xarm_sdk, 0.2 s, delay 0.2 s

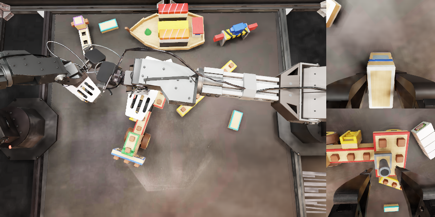R 80 55 135, 2 1 -100, 94 -34 1, 34. L 121 271 19, 0 -1 -100, -63 -78 1, 31. Camera -29 15 697, 13 0 -99, -1 -100 0
right.set_servo_cartesian([79.9, 54.8, 135.1, 179.2, -1.2, 70.1])
right.set_gripper_position(495)
left.set_servo_cartesian([120.9, 271.0, 19.5, 179.7, -0.1, -38.9])
left.set_gripper_position(446)

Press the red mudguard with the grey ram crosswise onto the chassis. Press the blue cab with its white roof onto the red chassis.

right.set_servo_cartesian([75.9, 57.2, 145.8, 179.5, -2.3, 70.5])
right.set_gripper_position(505)
left.set_servo_cartesian([120.8, 271.2, 19.4, 179.7, -0.1, -38.9])
left.set_gripper_position(0)
